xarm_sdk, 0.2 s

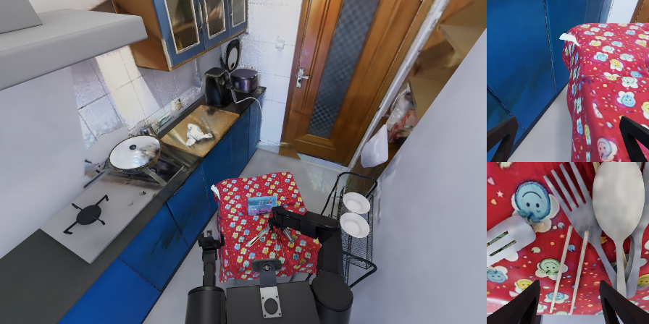R 456 -159 40, -23 -3 -97, 7 -100 1, 58. L 438 240 97, 92 2 -39, 2 -100 0, 99. Camera -116 79 1253, 70 -4 -71, -7 -100 -1
right.set_servo_cartesian([456.1, -159.1, 39.6, 179.2, 13.5, 4.0])
right.set_gripper_position(490)
left.set_servo_cartesian([437.6, 240.4, 97.1, -179.5, -66.8, 0.6])
left.set_gripper_position(844)

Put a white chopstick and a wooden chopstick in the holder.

right.set_servo_cartesian([454.4, -156.1, 31.5, 179.4, 14.6, 4.2])
right.set_gripper_position(501)
left.set_servo_cartesian([438.5, 240.8, 100.0, -179.5, -66.9, 0.6])
